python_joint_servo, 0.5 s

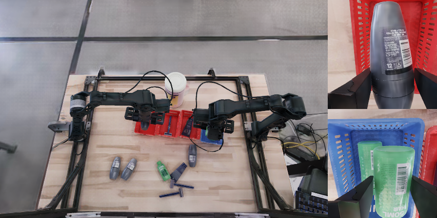R joints -4 87 58 -63 0 -84, 22 -218 93, 1 -1 -100, 18 98 0, 38. L joints 9 115 94 -75 -1 -73, 55 110 105, 1 9 -100, -14 -99 -9, 44. Camera -302 3 1050, 41 1 -91, 0 -100 -1
right.servo_j([-0.062, 1.514, 1.019, -1.097, 0.009, -1.457])
right.gripper.move(0.038)
left.servo_j([0.162, 2.001, 1.638, -1.306, -0.024, -1.277])
left.gripper.move(0.044)

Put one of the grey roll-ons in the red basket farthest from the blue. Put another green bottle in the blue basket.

right.servo_j([-0.064, 1.529, 0.965, -1.027, 0.008, -1.466])
right.gripper.move(0.023)
left.servo_j([0.169, 1.969, 1.581, -1.281, -0.024, -1.269])
left.gripper.move(0.030)
